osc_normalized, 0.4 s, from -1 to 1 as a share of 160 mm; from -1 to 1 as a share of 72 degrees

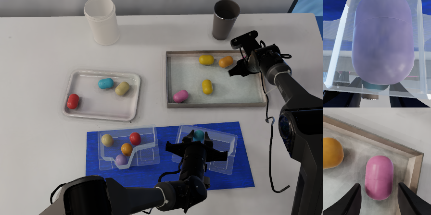R 547 -284 36, 47 -10 -88, 29 -92 26, 40. L 285 -98 64, 80 -20 -56, 20 98 -7, 31. Camera 9 1 855, 42 1 -91, 0 -100 -1

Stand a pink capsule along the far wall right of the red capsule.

[-0.002, -0.003, 0.000, 0.000, 0.000, 0.000, 0.22, 0.000, 0.001, 0.008, 0.003, -0.001, -0.002, 0.08]
